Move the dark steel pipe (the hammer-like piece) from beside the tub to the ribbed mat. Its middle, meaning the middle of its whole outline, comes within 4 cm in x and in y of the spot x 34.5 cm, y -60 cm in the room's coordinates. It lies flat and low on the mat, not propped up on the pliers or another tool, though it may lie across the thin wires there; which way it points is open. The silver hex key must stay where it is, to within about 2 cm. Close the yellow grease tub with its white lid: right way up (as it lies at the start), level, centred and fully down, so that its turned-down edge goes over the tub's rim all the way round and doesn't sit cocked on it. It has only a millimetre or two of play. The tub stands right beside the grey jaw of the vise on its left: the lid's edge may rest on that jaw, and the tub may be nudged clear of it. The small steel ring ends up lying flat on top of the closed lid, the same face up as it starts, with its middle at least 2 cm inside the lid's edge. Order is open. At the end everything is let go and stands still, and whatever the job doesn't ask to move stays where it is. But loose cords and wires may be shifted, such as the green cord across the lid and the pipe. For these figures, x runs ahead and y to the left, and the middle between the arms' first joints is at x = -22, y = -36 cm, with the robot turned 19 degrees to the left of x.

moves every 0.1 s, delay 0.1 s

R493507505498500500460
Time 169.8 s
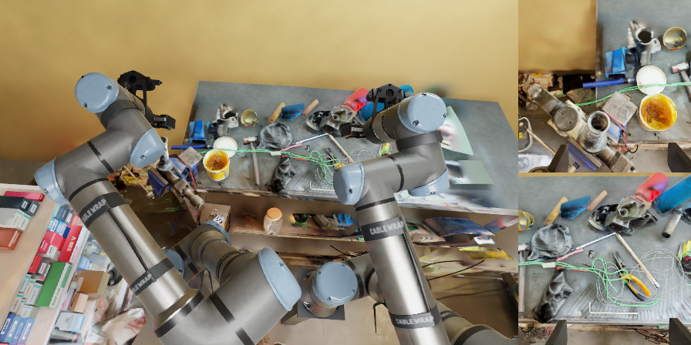C560 R576669377501587549600501496087 L423672385502588547600501494088

R485515510497499500460
R470530520494498500460
R458543528491497499490
R447553535489497499470
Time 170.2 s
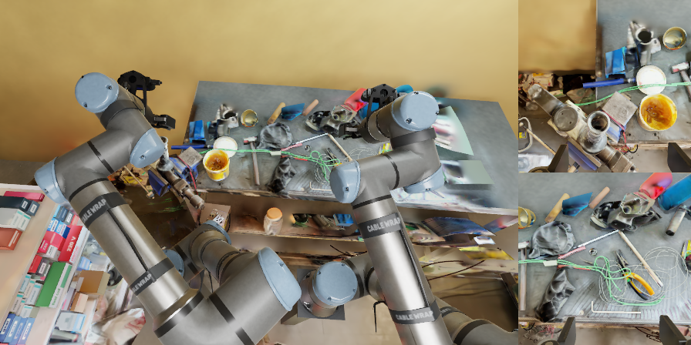C560 R573673379500588547600501497067 L423672385502588547600501494088

R439561540488496499485
R435565543487496499500
R432568544486496499500
R431569545486496499500
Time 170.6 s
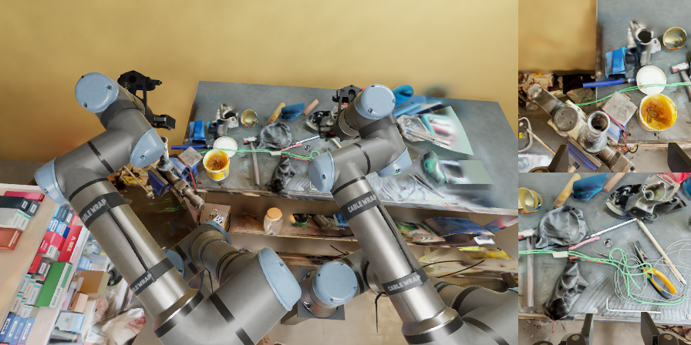C560 R559686388500592538600500500045 L423672385502588547600501494088

R430570545485496500500
R430570545486496500500
R429570545486495500500
R429570546486495499500
